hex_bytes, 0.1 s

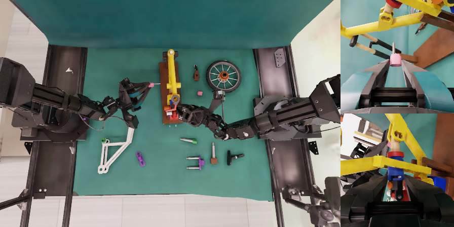R 31 637 175, -79 32 52, 48 85 21, 27. L -77 654 258, 82 13 55, 5 95 -31, 19. Camera 793, 2 97 22, 100 -2 0

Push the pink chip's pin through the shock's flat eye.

800800800800800800FFF8337D47ED8537FC8C6FFF
